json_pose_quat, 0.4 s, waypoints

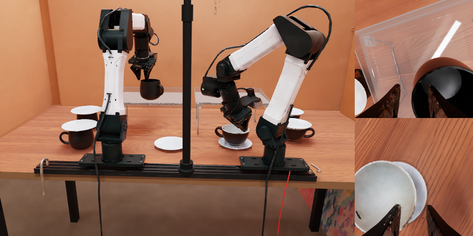R 182 -180 96, 35 -37 -86, -86 -50 -13, 27. L 416 216 229, 35 5 -94, -25 -96 -15, 35. Camera -806 8 443, 95 5 -31, 5 -100 0
{"right": {"position": [0.182, -0.180, 0.096], "rotation": [0.072, 0.828, -0.494, 0.254], "gripper": 0.027}, "left": {"position": [0.416, 0.216, 0.229], "rotation": [0.050, -0.974, 0.138, -0.173], "gripper": 0.035}}

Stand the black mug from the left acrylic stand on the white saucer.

{"right": {"rotation": [0.072, 0.828, -0.493, 0.255], "gripper": 0.026}, "left": {"position": [0.413, 0.218, 0.214], "rotation": [0.044, -0.978, 0.134, -0.154], "gripper": 0.036}}
